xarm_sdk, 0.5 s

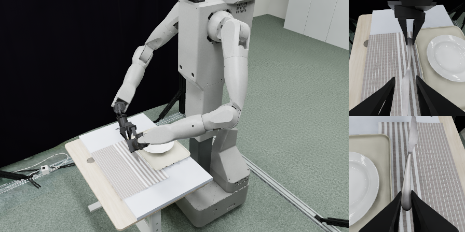R 506 -65 105, 6 64 -77, 100 -8 2, 18. L 530 59 162, -6 -71 -70, -100 9 0, 39. Base. Camera 1077 1328 1298, -45 -69 -56, -84 54 0
right.set_servo_cartesian([505.7, -64.9, 105.0, 178.5, -40.1, 86.7])
right.set_gripper_position(170)
left.set_servo_cartesian([530.1, 59.2, 161.7, -179.8, -45.8, -95.4])
left.set_gripper_position(365)
base.move(0.0, 0.0, 0.0)

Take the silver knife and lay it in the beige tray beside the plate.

right.set_servo_cartesian([452.9, -88.9, 97.6, 177.8, -39.6, 70.6])
right.set_gripper_position(0)
left.set_servo_cartesian([538.5, 106.5, 200.0, -179.2, -45.3, -95.1])
left.set_gripper_position(375)
base.move(-0.2, 0.0, 0.0)
